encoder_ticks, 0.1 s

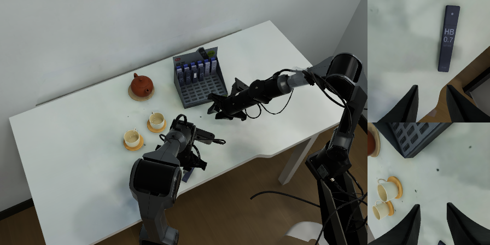R joints 44 100 -47 63 5 8, 325 -55 89, 43 44 -79, -48 -63 -61, 31. L joints -32 92 -48 3 52 1, 196 146 80, 1 5 -100, -75 -66 -4, 31. Camera -250 365 1123, 48 -25 -84, -46 -89 0
2544,3188,1508,2762,2110,2140,31,1689,3092,1506,2078,2641,2064,31

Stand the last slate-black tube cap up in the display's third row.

2566,3245,1443,2604,2236,2390,32,1718,3015,1542,2074,2646,2068,31
